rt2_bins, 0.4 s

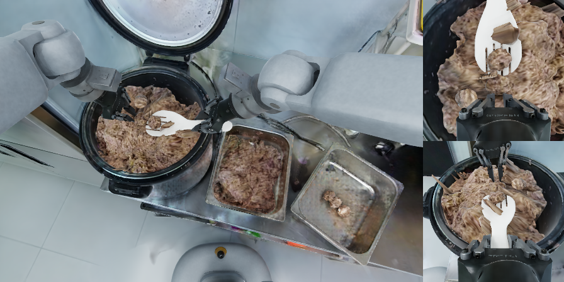R 480 87 315, 16 60 -78, 97 -26 -1, 32. L 528 271 274, 10 -20 -98, -96 26 -15, 16. Camera 180 52 876, 40 -1 -91, -4 -100 0

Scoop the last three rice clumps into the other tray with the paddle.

0 128 128 128 128 128 128 255 127 124 128 128 128 128 215
